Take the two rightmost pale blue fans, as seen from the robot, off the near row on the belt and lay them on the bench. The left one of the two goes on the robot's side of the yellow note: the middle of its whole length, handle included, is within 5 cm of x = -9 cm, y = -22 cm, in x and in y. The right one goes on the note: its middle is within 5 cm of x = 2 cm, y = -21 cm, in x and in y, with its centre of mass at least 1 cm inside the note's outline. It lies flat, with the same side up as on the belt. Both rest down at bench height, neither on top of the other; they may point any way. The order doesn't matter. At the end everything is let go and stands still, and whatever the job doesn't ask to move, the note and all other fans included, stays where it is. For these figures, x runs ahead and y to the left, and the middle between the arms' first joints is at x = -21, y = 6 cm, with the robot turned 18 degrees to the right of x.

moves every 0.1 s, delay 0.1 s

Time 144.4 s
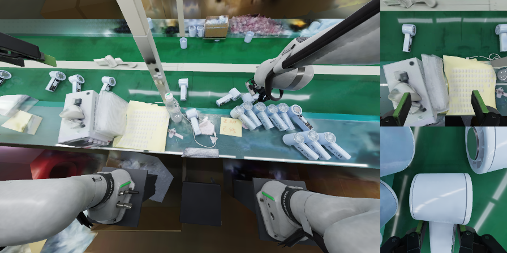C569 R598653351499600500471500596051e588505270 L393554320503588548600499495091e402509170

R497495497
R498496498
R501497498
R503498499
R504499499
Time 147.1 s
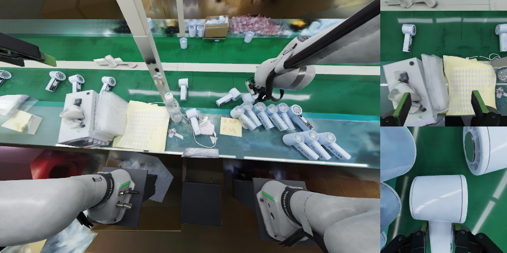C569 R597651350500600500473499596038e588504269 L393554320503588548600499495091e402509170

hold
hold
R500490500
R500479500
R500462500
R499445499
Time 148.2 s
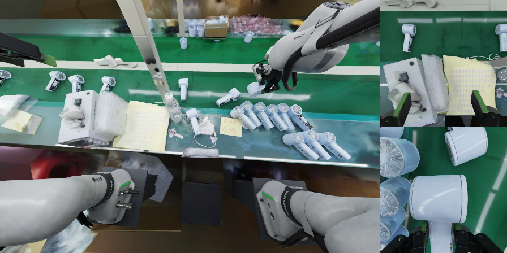C569 R593627349498600501493499600038e590493253 L393554320503588548600499495091e402509170

R444480433499545498490
R447489434499546498490
R449491438500547498490
R451491443502547499490
R451490446503547499490
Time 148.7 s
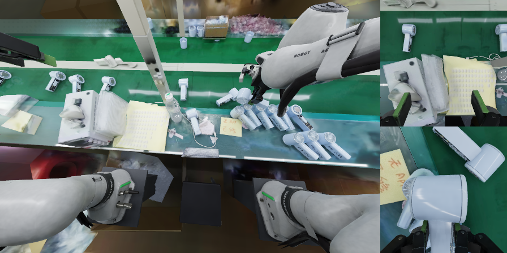C569 R571624326499600497548503588038e590486237 L393554320503588548600499495091e402509170

R450490446504547499490
R449490445504547498490
R449502447504546498490
R451514448504545499490
R466529463503538499490
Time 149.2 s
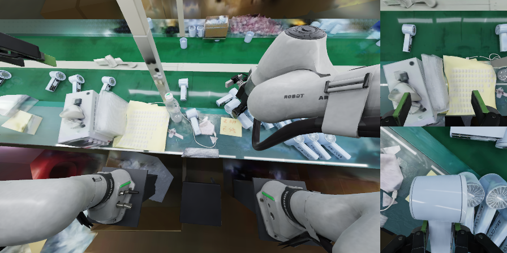C569 R552625307499600498588501548038e590485229 L393554320503588548600499495091e402509170

R479540477503532499490
R490541491502521500490
R495540500501513500490
R496534503501507500490
R495527504501505500490
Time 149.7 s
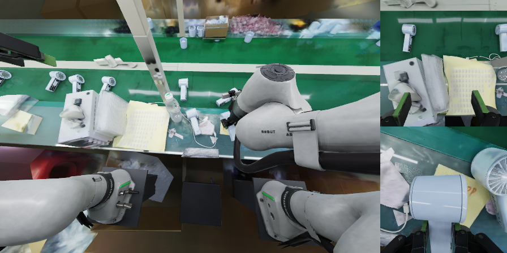C569 R548639300500600499597500526038e585486234 L393554320503588548600499495091e402509170

R494516505501504500490
R493507506501504500490
R493501507502503500490
R493498507502503500490
R494497506502503500490
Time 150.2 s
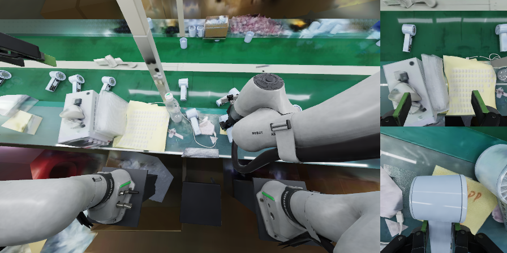C569 R548644300500600499597500524038e582488240 L393554320503588548600499495091e402509170

R494497505502503500490
R495498504
R496499502
R498500500
hold
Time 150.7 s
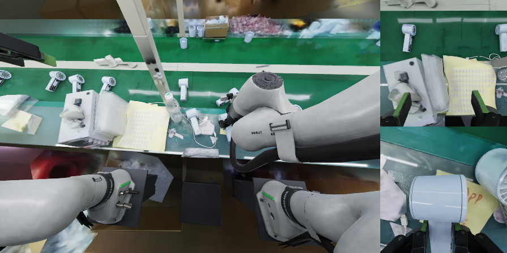C569 R546643301500600500598500522038e581488239 L393554320503588548600499495091e402509170

hold
hold
hold
hold
hold
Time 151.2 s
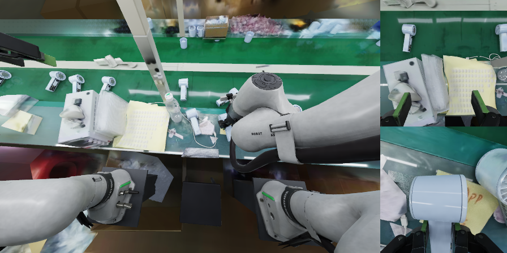C569 R546643301500600500598500522038e581488240 L393554320503588548600499495091e402509170

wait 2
R500503500
R500505501
R500506501
R500508501
R499509502
R499508502
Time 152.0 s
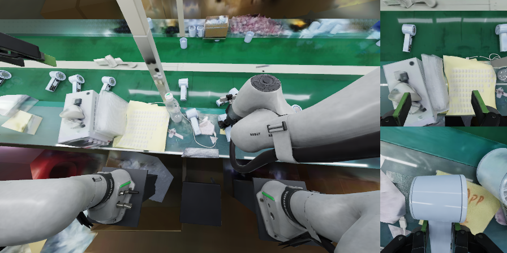C569 R546645301500600500598500522038e580489241 L393554320503588548600499495091e402509170

R499508503
R499509503
R499510503
R500500500
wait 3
R500500500500500500528
R500500500500500500528
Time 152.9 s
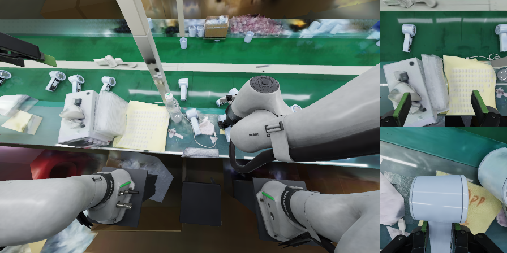C569 R546646301500600500598500522038e580489242 L393554320503588548600499495091e402509170

R500500500500500500528
R500500499500500500520
R500500499500500500511
hold
hold
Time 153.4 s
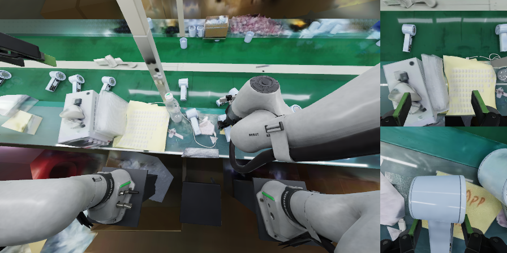C569 R546646301500600501598500522066e580489241 L393554320503588548600499495091e402509170

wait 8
R501489499
R501478499
R501461500
R502446500499501499500
R503441515502514498500
R504442531506527497500
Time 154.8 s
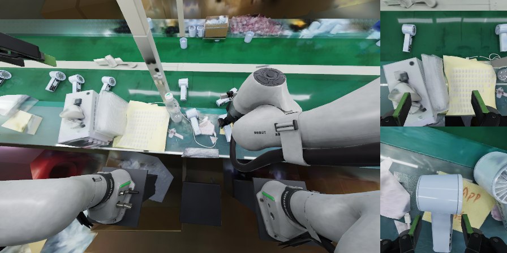C569 R545636303500600502598500519066e584487236 L393554320503588548600499495091e402509170

R506458545508537495500
R509475552509542495500
R508490554508544494500
R506500555507544494500
R503505556507544494500
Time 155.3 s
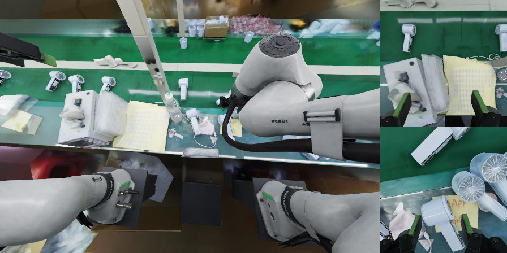C569 R547623320508599514595497468066e586486233 L393554320503588548600499495091e402509170

R502507558507544494500
R502508560507543494500
R504509561507542494500
R504512555506536494500
R502515547505530495500
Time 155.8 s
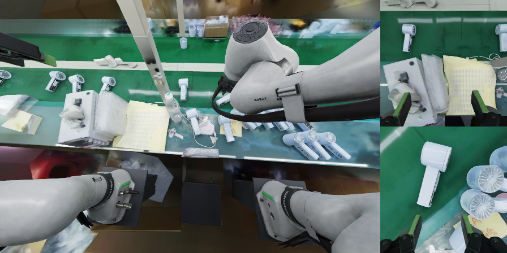C569 R549624339521596517565500424066e581491246 L393554320503588548600499495091e402509170

R501518534503522495500
R501519524501517496500
R501514514500511496500
R501508509499506497500
R502503505499503497500
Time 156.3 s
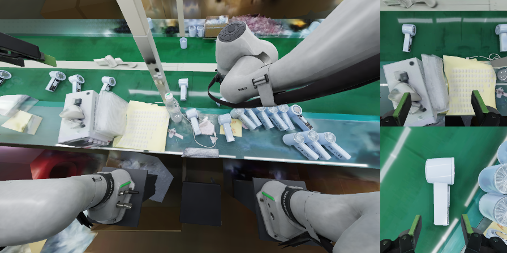C569 R548630348526595516547502412066e576496254 L393554320503588548600499495091e402509170

R503500503499502497500
R503499502499501497500
R503499501498501497500
R502500502
R501501502
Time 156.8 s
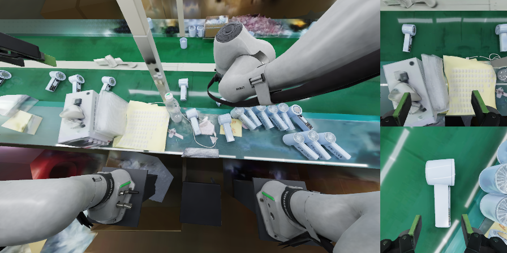C569 R549630348528595515546501411066e575497255 L393554320503588548600499495091e402509170

R500502501
R500502500
hold
hold
hold
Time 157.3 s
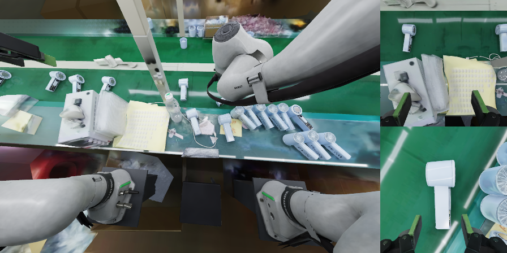C569 R549630349529594515546500411066e574497256 L393554320503588548600499495091e402509170

hold
hold
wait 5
R505513502
R511526504
R515537506
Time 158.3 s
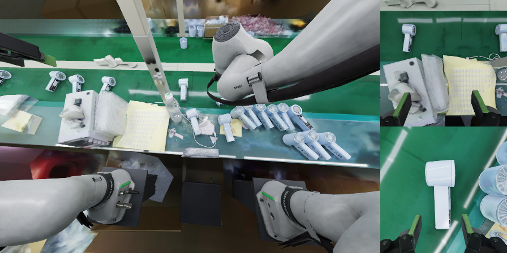C569 R550632349530594514545499411066e574498257 L393554320503588548600499495091e402509170

R511533507
R509533507
R506529508
R505526510503499501500
R505523510503499501500
